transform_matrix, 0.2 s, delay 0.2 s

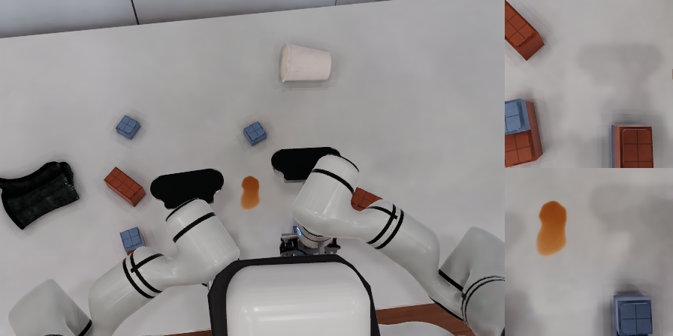R 240 -84 65, 0 0 -100, -5 -100 0, 47. L 243 76 85, 13 0 -99, 1 -100 0, 48. Camera -11 40 1162, 35 -5 -94, -13 -99 0
right matrix: 0.999 -0.049 -0.003 0.240 -0.049 -0.999 0.001 -0.084 -0.003 -0.001 -1.000 0.065; gripper: 0.047
left matrix: 0.991 0.009 0.134 0.243 0.009 -1.000 0.000 0.076 0.134 0.001 -0.991 0.085; gripper: 0.048

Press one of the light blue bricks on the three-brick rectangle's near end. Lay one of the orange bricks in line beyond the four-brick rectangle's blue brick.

right matrix: 0.999 -0.048 -0.001 0.241 -0.048 -0.999 0.001 -0.084 -0.001 -0.001 -1.000 0.065
left matrix: 0.990 0.000 0.138 0.245 0.000 -1.000 0.003 0.078 0.138 -0.003 -0.990 0.085; gripper: 0.047
